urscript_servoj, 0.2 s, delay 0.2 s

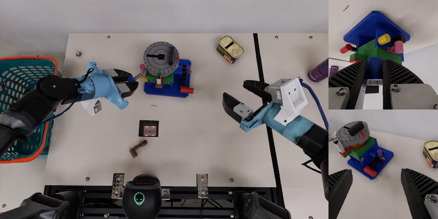R joints -28 65 -33 76 57 -96, 308 -218 195, 70 55 -44, 53 -83 -19, 69. L joints -15 88 -55 -53 32 -106, 364 84 138, 45 -56 -70, 77 64 -1, 20. Camera 109 -27 685, 29 1 -96, 1 -100 -1
servoj([-0.4860, 1.1395, -0.5735, 1.3205, 1.0020, -1.6767]) # right
rq_move(67) # right
servoj([-0.2618, 1.5419, -0.9576, -0.9317, 0.5659, -1.8415]) # left
rq_move(201) # left

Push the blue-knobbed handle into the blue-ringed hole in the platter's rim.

servoj([-0.2795, 1.5588, -0.9828, -0.9111, 0.5523, -1.8643]) # left
rq_move(255) # left
